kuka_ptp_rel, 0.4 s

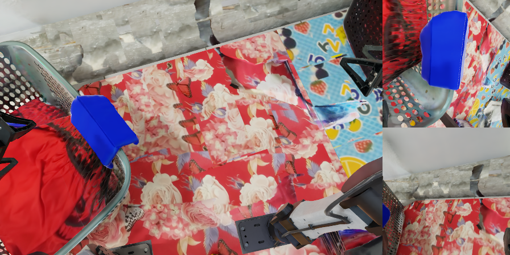R joints -57 99 94 -87 -71 -67, 299 -389 488, 79 52 -32, 38 -83 -42, 98. L joints 37 89 94 -93 34 0, 267 298 453, 37 -43 -83, 48 -67 56, 97. Camera 58 1 1009, 30 -6 -95, -20 -98 0

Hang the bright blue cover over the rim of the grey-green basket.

L: PTP_REL {A1 -0.19, A2 0.04, A3 0.11, A4 0.02, A5 0.00, A6 -0.20}
L: GRIP(97.8)
